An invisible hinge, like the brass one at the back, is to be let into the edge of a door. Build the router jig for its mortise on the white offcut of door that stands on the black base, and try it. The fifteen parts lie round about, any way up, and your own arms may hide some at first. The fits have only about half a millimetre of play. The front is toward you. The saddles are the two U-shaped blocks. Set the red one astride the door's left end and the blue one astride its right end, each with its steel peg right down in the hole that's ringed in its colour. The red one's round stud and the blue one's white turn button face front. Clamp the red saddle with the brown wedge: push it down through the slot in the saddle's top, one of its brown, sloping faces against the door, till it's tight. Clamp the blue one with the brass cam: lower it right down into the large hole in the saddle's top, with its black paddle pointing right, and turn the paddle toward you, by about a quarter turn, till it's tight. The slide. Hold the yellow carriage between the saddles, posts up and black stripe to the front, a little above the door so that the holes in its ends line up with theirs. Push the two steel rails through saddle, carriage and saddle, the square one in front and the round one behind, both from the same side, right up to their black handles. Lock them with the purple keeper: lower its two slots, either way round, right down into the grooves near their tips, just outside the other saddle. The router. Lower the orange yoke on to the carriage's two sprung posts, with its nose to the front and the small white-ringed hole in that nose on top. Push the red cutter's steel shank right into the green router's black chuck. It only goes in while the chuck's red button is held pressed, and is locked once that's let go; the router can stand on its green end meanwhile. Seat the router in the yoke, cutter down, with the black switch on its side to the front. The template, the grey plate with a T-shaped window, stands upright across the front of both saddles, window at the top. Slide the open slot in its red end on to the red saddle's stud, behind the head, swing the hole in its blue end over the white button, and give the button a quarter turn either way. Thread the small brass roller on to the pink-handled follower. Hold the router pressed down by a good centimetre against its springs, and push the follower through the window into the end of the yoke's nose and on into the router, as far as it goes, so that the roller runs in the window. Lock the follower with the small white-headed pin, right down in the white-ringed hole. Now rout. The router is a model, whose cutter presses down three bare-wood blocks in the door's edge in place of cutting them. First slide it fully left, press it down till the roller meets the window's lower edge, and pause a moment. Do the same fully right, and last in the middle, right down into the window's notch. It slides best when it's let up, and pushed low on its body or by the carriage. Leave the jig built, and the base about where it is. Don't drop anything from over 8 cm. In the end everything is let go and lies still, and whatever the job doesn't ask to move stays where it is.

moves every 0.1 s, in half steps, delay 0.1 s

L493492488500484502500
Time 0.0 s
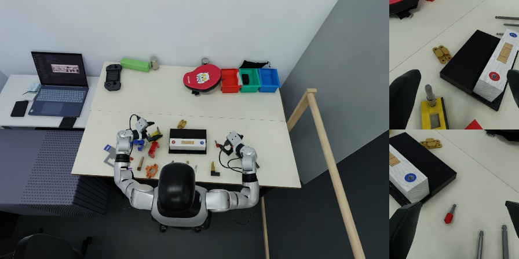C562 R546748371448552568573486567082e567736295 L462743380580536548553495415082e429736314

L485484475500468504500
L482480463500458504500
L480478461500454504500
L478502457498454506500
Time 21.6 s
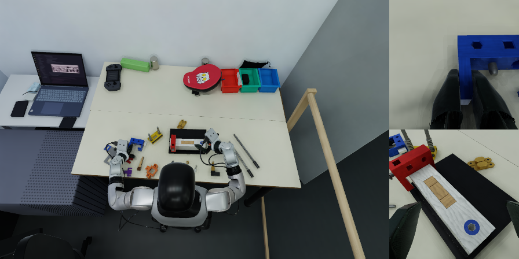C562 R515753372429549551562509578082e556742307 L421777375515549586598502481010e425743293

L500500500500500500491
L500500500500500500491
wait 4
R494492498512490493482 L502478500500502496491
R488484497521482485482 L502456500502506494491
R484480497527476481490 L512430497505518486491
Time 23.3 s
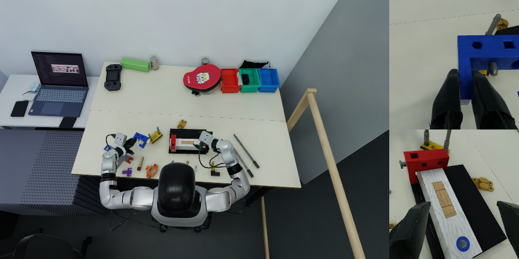C562 R509747371426549546538474589065e560738308 L432756373548539578587485454010e420735293

R490484498521484485500 L564440495511524481491
R490482500523482485500 L568442495509524480491
R490484500523482485500 L570446495509524480491
R490484500523482485500 L574454495509526480491
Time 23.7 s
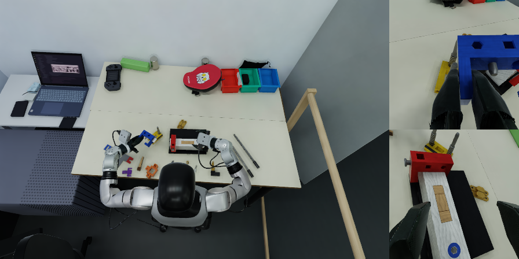C562 R507744370425549544526461588065e561736309 L444747372563530572578479441010e420735295

R492486500521484485500 L578462493507526480491
R494486500521484485500 L576464493507526480491
R494484500521484485500 L578468491507526480491
R492484500523484483500 L582472490507528478491
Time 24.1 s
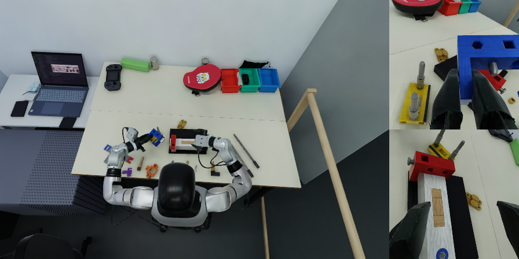C562 R504742369424550542512448585065e561735310 L457741371576520562565474429010e421737299

R492486500521484485500 L576474491507526480491
R492486500521484483500 L576476491507528480491
R492484500523482483500 L578478491509528480491
R496486502521486485500 L568482493507524482491
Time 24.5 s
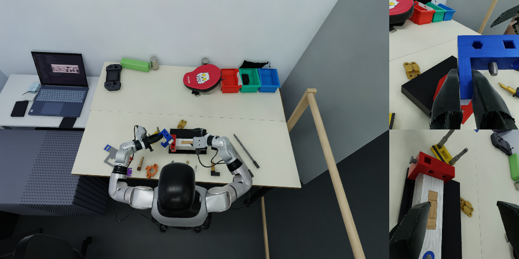C562 R502739369424551540498437578065e561733312 L470738370587509549549469418010e425739303

R494484502523482483500 L566486493507524482491
R492482502525480483500 L566484493507526482491
R494486502519486485500 L548486494507520486491
R494488500521486485500 L522492497504510492491
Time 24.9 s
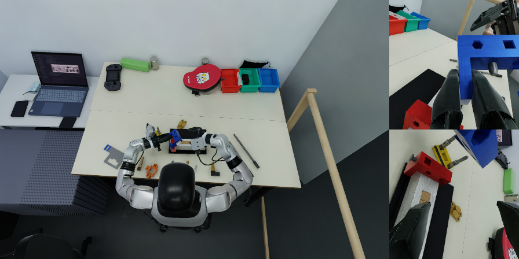C562 R500736368424552538484428567065e561730314 L482736368594498535533468411010e430742308

R492484500525482483500 L506494500
R488478501531476479500 L504490502
R490478502531476479500 L504490502
R490480502531476479500 L504490500
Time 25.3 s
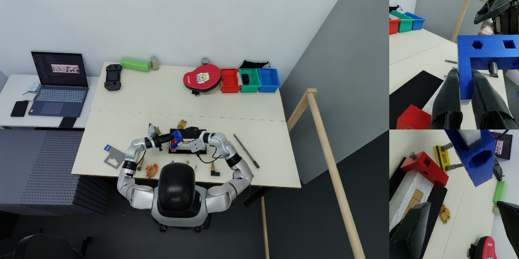C562 R497733367424554536468421553065e561728317 L484736368594497533530467411010e431742309

R490480500531478479500 L502490500
R492482500529480479500 L502490500
R492484502525482481500 L502492500
R494486504521484485500 L500496500
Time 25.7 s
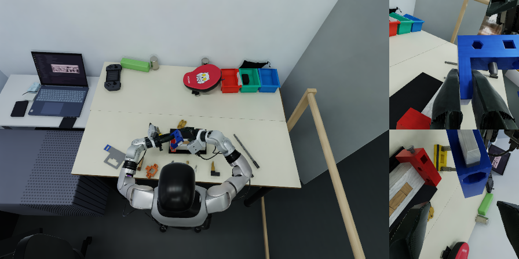C562 R494730366426557535452418532065e560725320 L484736368594496533530468410010e431742309

R496488504519486487500
R494488502517486487500
R492484502519486487500
R496488504514492491500
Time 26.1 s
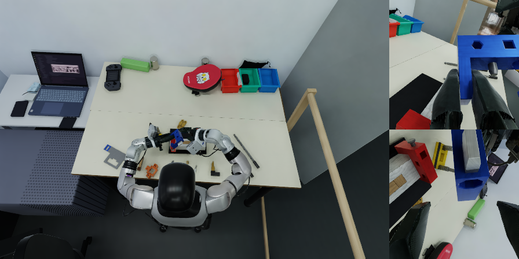C562 R493728365427559534444420519065e559722322 L484735368594495532529468410010e432742309

R500492504508496496500
R502496506
R502494506
R502494508
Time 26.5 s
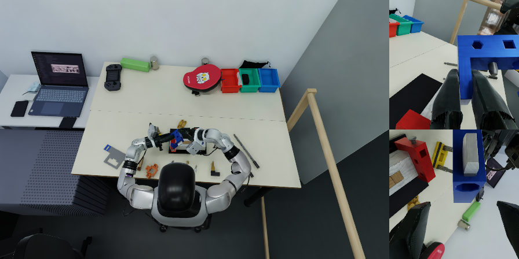C562 R492727365427560533440421511065e558721323 L484735368594495532529468410010e432742309

R502494508
R502494506
R500496502
R500496502
